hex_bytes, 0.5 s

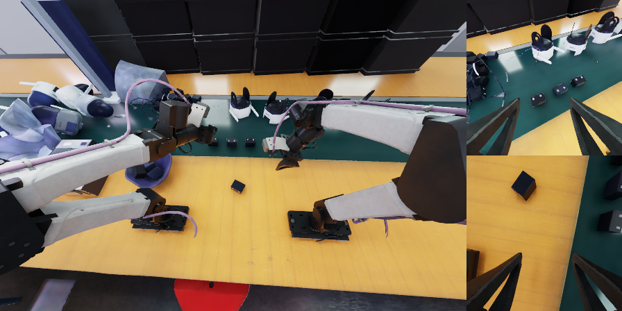R 155 486 295, -42 91 -6, -12 1 99, 72. L -116 415 407, 38 54 75, 89 1 -45, 72. Camera 594, -2 84 55, 100 3 0

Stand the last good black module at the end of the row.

91778A8A189B67064B3037215A660869873F8F72F6
